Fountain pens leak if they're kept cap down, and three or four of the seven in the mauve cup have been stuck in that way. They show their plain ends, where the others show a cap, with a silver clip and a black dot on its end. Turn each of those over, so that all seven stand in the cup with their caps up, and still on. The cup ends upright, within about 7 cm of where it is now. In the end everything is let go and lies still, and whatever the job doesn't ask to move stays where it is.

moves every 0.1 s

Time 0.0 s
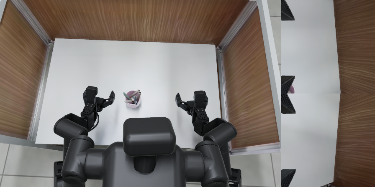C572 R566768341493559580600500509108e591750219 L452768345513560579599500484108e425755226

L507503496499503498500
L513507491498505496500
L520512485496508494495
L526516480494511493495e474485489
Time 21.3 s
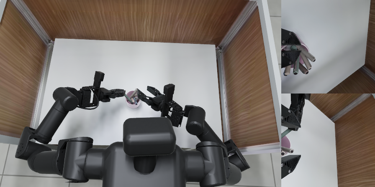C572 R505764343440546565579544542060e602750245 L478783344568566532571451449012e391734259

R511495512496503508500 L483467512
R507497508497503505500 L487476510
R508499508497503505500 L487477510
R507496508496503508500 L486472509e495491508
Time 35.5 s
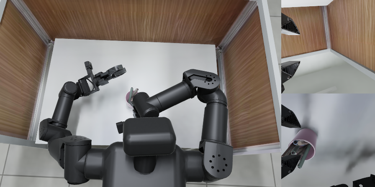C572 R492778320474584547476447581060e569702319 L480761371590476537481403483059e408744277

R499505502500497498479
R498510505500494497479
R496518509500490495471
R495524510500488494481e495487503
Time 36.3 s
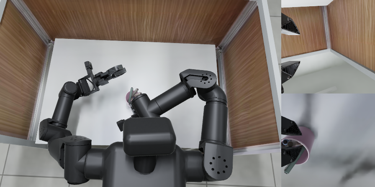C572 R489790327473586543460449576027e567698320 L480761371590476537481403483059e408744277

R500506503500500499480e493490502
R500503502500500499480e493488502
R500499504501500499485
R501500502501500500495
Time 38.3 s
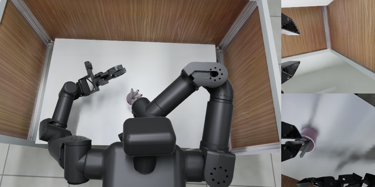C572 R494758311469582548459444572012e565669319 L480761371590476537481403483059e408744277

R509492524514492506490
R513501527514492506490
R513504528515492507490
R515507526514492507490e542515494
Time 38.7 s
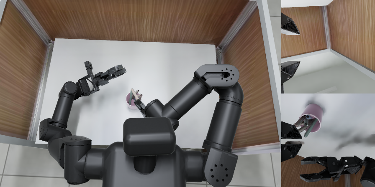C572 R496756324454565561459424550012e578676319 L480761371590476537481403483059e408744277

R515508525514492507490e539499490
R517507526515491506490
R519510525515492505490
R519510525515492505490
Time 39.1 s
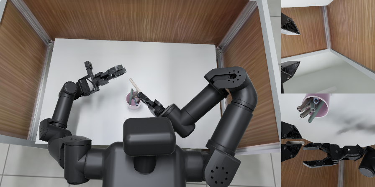C572 R499756334438543566464410526012e589674315 L480761371590476537481403483059e408744277

R518511526515493504490
R514509518509497501490
R510508514508496502490
R504502514511494505490
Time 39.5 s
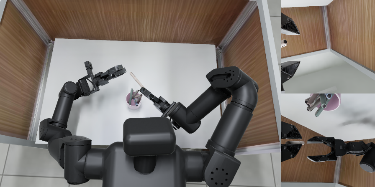C572 R503757341431528566469405508012e589674315 L480761371590476537481403483059e408744277

R510507516510495503490
R507507511508495503490
R506505510508496503490
R504505508507497502490
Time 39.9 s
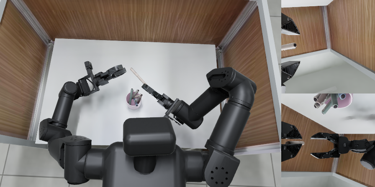C572 R505759346425517564474404494012e589677315 L480761371590476537481403483059e408744277

R503505506505497502490
R502504505505497502490
R503503504504499501490
R502503504505498502490
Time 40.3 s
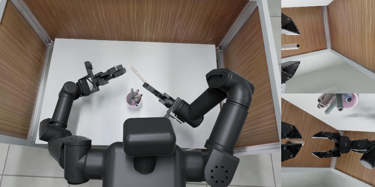C572 R506759347423510563477404487012e589680316 L480761371590476537481403483059e408744277

R501502505507496504490
R502504504504497502490e508512498
R502504501e508506497
R502501501
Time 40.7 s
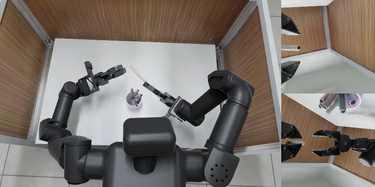C572 R506760348421505561479404481012e590683315 L480761371590476537481403483059e408744277

hold
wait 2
L504499500500500500495
L508498501500500500495
L516496501501500500488
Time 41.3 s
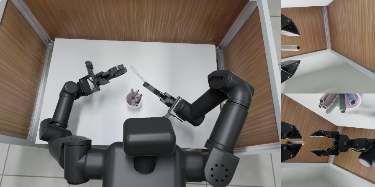C572 R506760348421505561480404481012e590683315 L482760371590476537482403482056e408744278

L521496501501500500490
Re506503497 L521496500500500499484
Re507503497 L519496500500500499488
L514497499500500500483
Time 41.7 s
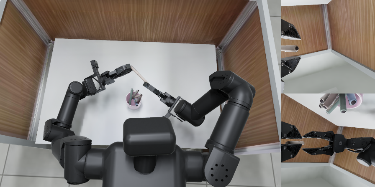C572 R506760349421505561480404481012e592684315 L490759372590477537482403482038e411746277

L509498499500500500488
L504499500500500500470
L503500500500500499475
L502500500500500499483
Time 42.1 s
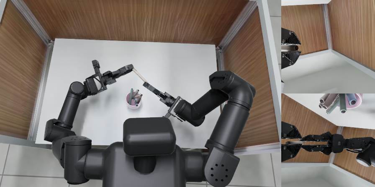C572 R506760349421505561479404481012e592684315 L491759372590477537482403482015e412747277

L501500500500500500492
R500499500500500500526 L501499499500500500492
R500499500500500500526 L501499499500500500492
R505499496500500500522 L499499498502500501490
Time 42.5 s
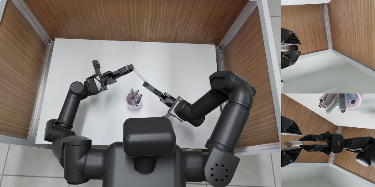C572 R506760348421505561480404481031e593684314 L492758371590476536482403481015e411747277

R511500491500500500509e512502495 L497499497503501502490
R519498482500500500513e518500491 L493498493507501505490
R525497476500501499511 L491496490511501507490
R516498484499501499508 L494497493507501505490
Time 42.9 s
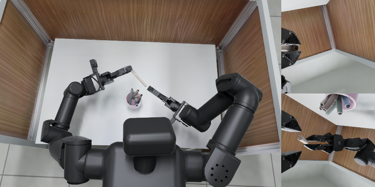C572 R512759341420505560480404481045e598684312 L489757369592479533488405471015e408745275

R510498489499501499517 L493497491509501506490
R508495489500500500515 L490496487514502509490
R506497491500500500511e510501494 L487495484516502511490
R503500498e509502495 L488494484516502511490
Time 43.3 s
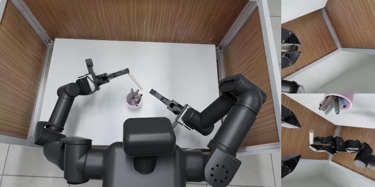C572 R514757337420505560480404481060e600683310 L485756364595485527499412453015e402742272

R503502501 L490495484516502511490
L490495484516502511490
L490495484516502511490
L490496484516502511490
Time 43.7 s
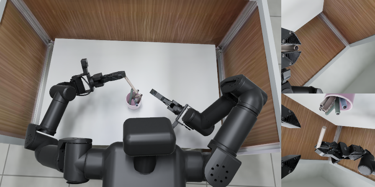C572 R515757337421505561480404481060e601684310 L481754358597494522511426434015e396738267

L491496484516502511490e489492485
L492497484516502511490e490492485
L495497491510502506490
L496498491509502505490
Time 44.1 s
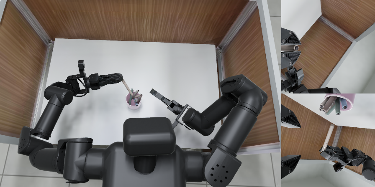C572 R515757338421505561480404481060e601684310 L478753354598501519516440422015e392735262

Re505502497 L496498491511501507490
Re506502496 L496498491509501507490
L497499492508501506490
L497499493508501505490
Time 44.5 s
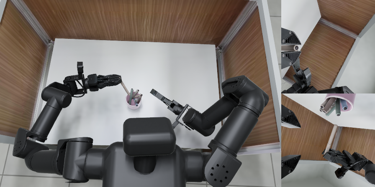C572 R515758338421505561479404481060e602684309 L477752351598508518520455413015e389732259

L497499493508501505490
L498499494508501506490
L498499494508501506490
L499499495508501505490
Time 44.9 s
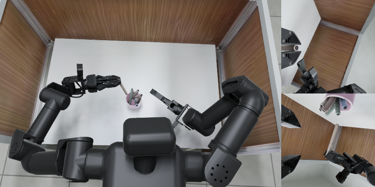C572 R515757337421505561479404481060e603684309 L476752348597513518522467408015e387729257

L499500497505501503490
hold
hold
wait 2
L500503497500499499490
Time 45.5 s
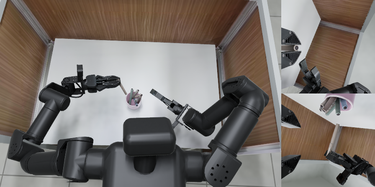C572 R515757338421505561479404481060e603684309 L476752348597514518522470407015e386729256

L500506493
L503517490
L507526490
L510533490
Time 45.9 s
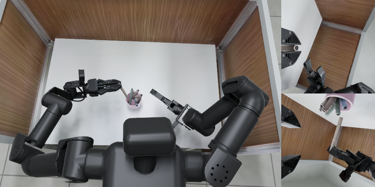C572 R515757338421505561479404481060e603684309 L477759345597514519522471407015e388732253

L511534490
L511534490
L511534490
L510533490
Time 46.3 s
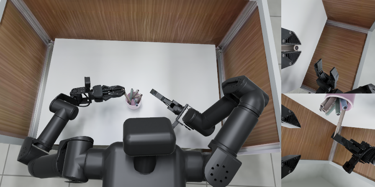C572 R515757338421505561479404481060e603684309 L481773341597514519522471407015e393738251

L510532491
L509527492
L508522494e514514496
L506516496e512511497
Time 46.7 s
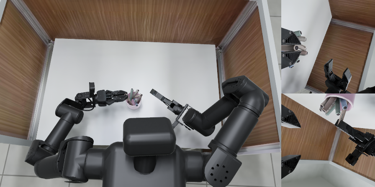C572 R515757338421505561479404481060e603684309 L484783338597514518522470407015e398743250

L504512497
L502506498500500499514
L502503498500500499514
L502501499500500500512
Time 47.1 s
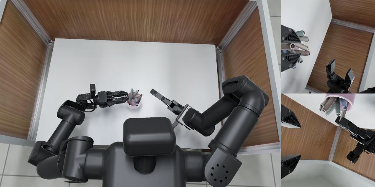C572 R515757338421505561479404481060e603684309 L484785338597513519522470407023e399744249

L501501499500500500505
L497496500
L493491501
L484477505500500500509
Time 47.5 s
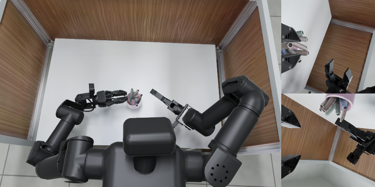C572 R515757338421505561479404481060e603684309 L483782338597513519522470407028e397742249

L478466507500500500509
L476457511500500501528
L478453512500500501524
L482460511501500501539
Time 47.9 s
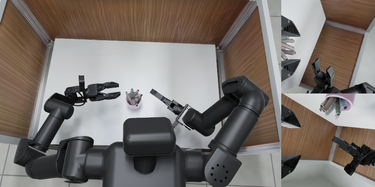C572 R515757338421505561479404481060e603684309 L474765342597513519522470407056e390734250

L487471509501500501528
L494486504500500500519
L498495502500500500507
hold
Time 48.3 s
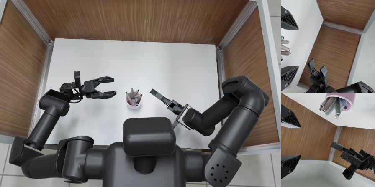C572 R515757338421505561479404481060e603684309 L471760344597513519522470407079e387731251

hold
hold
hold
hold
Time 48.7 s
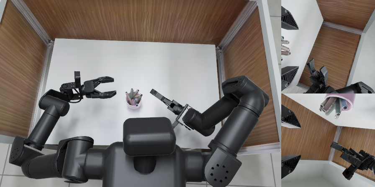C572 R515757338421505561479404481060e603684309 L471760344597513519522470407079e387731251

hold
hold
hold
hold
